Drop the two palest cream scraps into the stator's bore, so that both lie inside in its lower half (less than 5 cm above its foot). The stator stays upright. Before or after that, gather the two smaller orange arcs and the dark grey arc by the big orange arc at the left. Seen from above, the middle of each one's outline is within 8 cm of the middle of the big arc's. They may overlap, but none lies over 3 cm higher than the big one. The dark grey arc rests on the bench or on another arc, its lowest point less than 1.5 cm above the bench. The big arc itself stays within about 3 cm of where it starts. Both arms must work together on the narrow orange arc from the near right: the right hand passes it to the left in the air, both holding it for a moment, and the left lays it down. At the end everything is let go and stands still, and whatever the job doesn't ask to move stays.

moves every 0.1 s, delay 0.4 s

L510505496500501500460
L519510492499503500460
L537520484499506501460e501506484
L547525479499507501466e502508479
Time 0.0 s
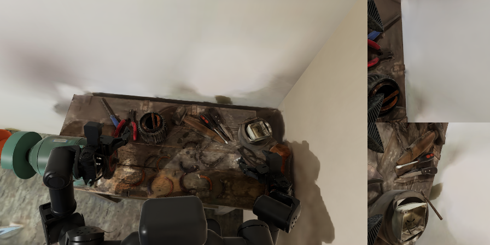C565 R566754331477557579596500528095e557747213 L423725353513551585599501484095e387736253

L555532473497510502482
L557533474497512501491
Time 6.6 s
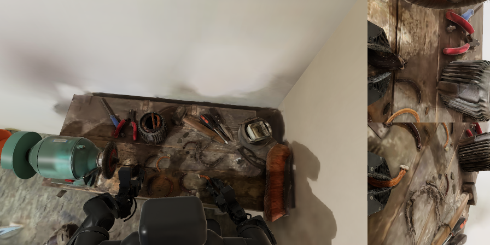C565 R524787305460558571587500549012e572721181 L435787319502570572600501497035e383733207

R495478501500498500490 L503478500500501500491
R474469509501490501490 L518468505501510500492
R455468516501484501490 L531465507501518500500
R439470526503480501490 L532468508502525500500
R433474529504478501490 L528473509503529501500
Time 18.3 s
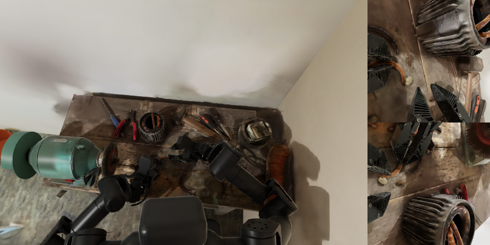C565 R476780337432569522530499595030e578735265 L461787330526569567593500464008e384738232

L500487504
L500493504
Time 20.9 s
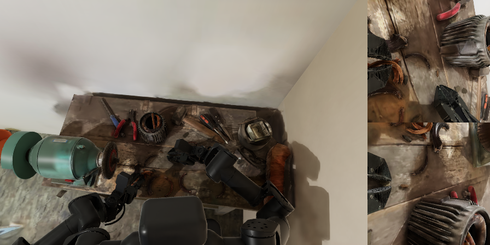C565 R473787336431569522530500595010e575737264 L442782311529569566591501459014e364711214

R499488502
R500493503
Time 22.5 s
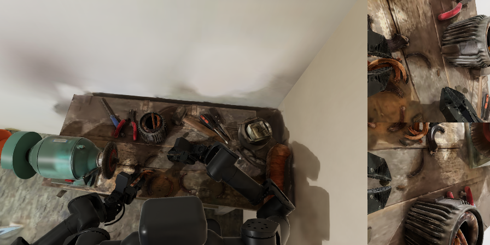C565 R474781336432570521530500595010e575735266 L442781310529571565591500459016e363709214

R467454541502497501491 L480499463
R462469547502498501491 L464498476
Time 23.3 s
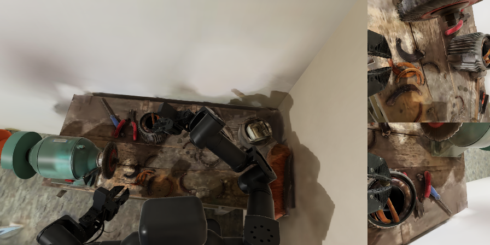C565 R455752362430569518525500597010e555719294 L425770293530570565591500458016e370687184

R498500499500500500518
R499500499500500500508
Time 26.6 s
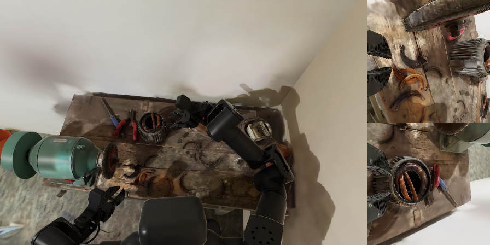C565 R475748364430570518525500597029e570715293 L423770293529570565591500459016e370684184

hold
hold
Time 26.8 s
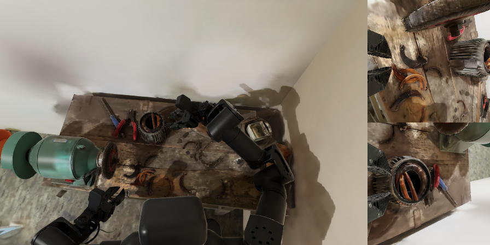C565 R475748364430569518525500597029e570715293 L423770293529570565591500459016e370684184

done
